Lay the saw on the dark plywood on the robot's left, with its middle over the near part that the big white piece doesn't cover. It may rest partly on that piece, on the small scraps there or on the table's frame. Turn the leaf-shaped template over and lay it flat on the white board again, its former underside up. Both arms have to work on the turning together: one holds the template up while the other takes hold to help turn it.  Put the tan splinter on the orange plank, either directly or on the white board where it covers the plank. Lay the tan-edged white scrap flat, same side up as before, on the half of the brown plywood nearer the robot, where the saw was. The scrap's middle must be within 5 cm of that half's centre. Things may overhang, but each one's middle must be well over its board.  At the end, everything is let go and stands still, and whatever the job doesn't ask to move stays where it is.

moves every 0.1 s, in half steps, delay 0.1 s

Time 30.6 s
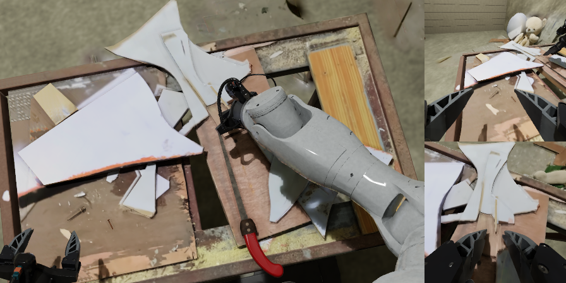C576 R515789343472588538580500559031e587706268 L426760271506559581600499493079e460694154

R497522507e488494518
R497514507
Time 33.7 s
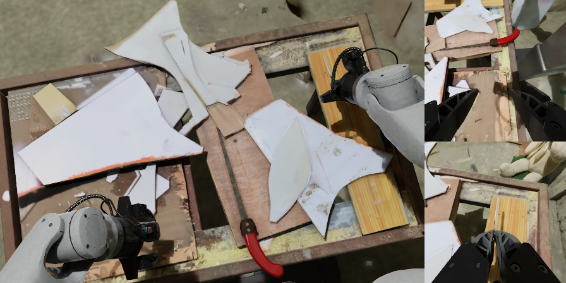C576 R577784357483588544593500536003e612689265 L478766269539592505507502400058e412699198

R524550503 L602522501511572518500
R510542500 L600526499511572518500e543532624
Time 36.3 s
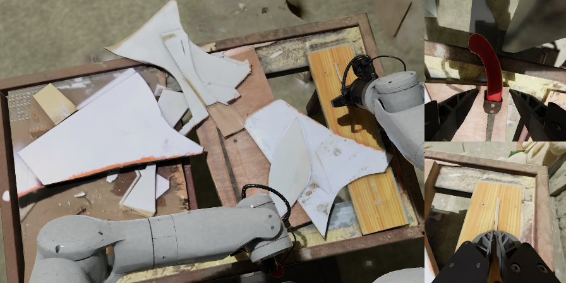C576 R584796358484588544594500535003e607693267 L525794270500600500407500463058e451707255

Le502492511
hold
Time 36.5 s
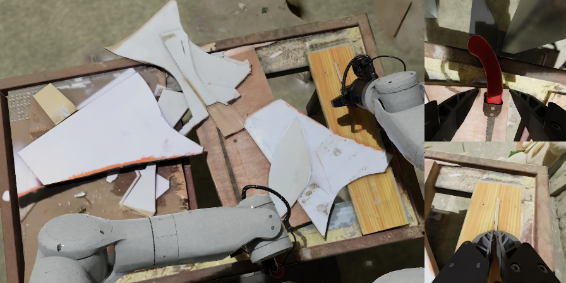C576 R584796358484588544594500535003e607693267 L526795270500600500407500463058e451707256

hold
hold
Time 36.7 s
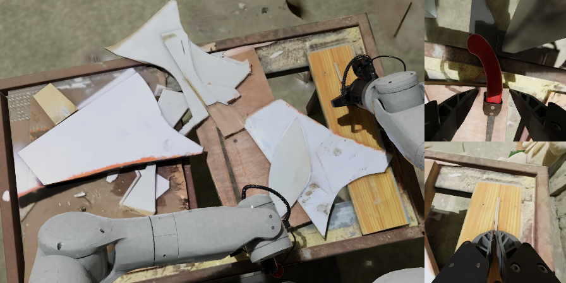C576 R584796358484588544594500535003e607693267 L525795270500600500407500463058e451706256

R500500498500500500524 L500500500500500500460
R500500500500500500524 L500500500500500500460
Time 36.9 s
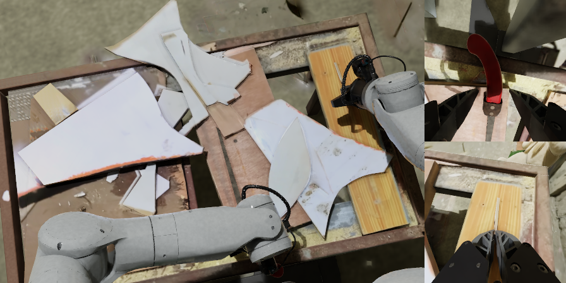C576 R584796358484588544594500535006e607693267 L525795270500600500407500463051e451706256

R500500500500500500516 L500500500500500500468
L500500500500500500485
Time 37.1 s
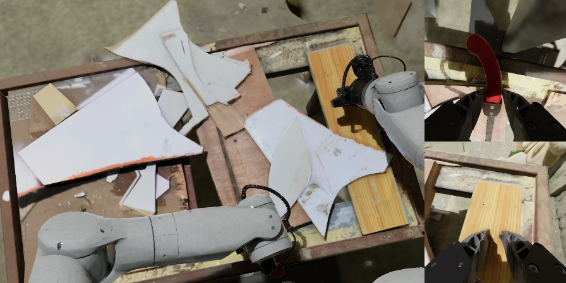C576 R584796358484588544594500535024e607693267 L525795270500600500407500463028e451706256

L500500500500500500485
L500500500500500500485
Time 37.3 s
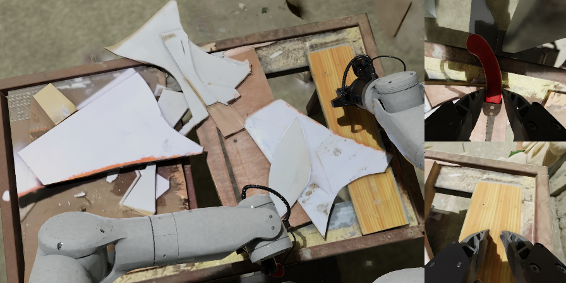C576 R584796358484588544594500535025e607693267 L525795270500600500407500463028e451706256

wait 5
L498472500
L496446501
L471432503500484498490
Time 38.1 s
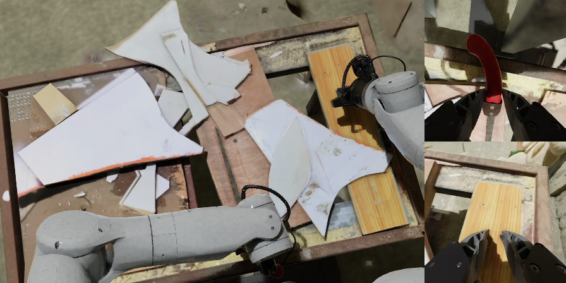C576 R584796358484588544594500535025e607693267 L525791269499600500407499463028e449705257

L443434501500466498490e431466511
L411460497500450500490e409466495
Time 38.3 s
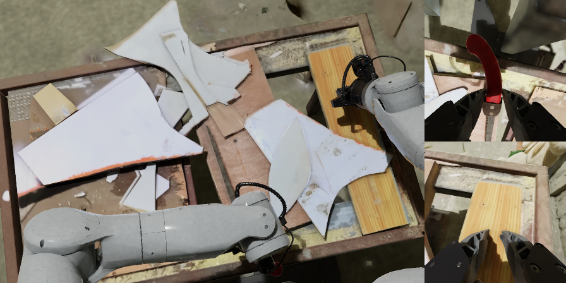C576 R584796358484588544594500535025e607693267 L521785269500600499411499455028e444703257

L394484502502444500490
R501474494 L383498494500440500490
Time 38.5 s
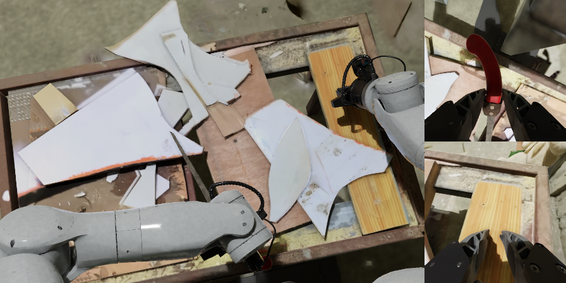C576 R584796358484588544594500535025e607693267 L511782269500600500421500438028e435700256

R500448490 L385498492500436498490
R478432465500512500540 L386498490500436498490
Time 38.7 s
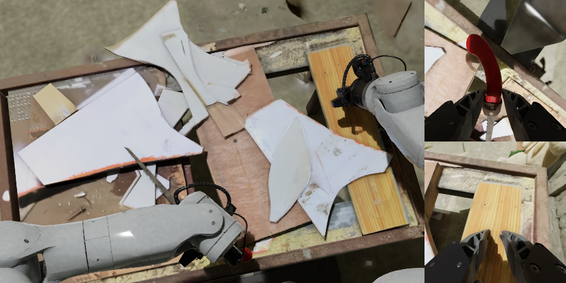C576 R584793357484589544594500535025e610691266 L498782269500600500438500422028e425698249

R451430438500522502540 L385498492498438500490e420474418
R420460409497526504539 L401514493498444500490e444482422
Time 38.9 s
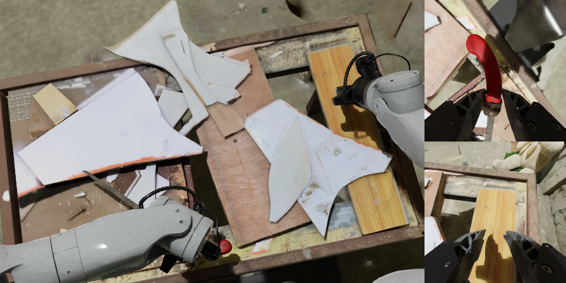C576 R582785354488588545596499528049e614689262 L486782268500600500458500409028e416696241

R411490400496532501520 L413528498500446500490
R398504395493532503508 L438546494500470500490
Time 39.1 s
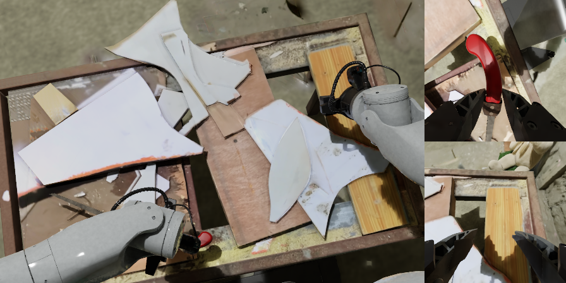C576 R575782345494589546599499516074e616689257 L477783268500600500477500403028e410695234

R399504399493530503500 L456558496500492502490
R412502416495526503500 L477550494
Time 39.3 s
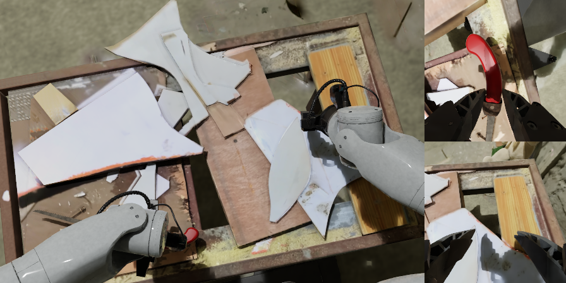C576 R566782335500589545600498504078e615693253 L471788268500600501485501401028e409695229

R424502428495522503500 L485538495e510518480
R447500447497518504500 L494526499e510518481
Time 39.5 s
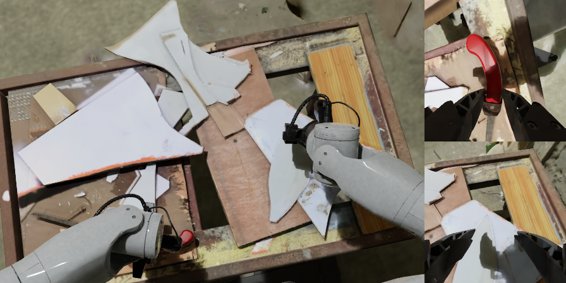C576 R558782327504590543600499494078e611698250 L469793268500600500485500401028e409696227

R457502461497512504500 L496522497
R479502480 L498514500
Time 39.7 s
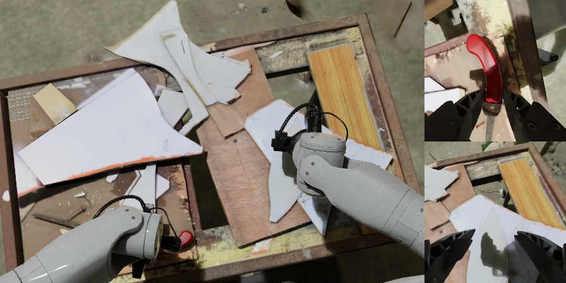C576 R553782322506590543599499488078e609701249 L468796267500600500485500401028e410698225

R487502491 L498510502
L498506502
